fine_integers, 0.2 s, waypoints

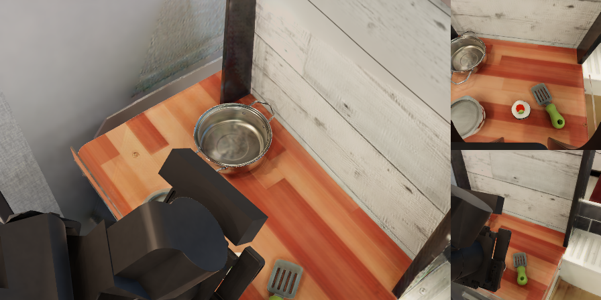R 205 -36 74, 70 9 -70, 14 -99 1, 56. Camera 84 -236 674, 32 45 -83, 81 -59 0
20544,-3637,7412,-28540,-2037,-11913,5563

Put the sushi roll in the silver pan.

20618,-3195,6212,-28202,-2509,-11852,5546
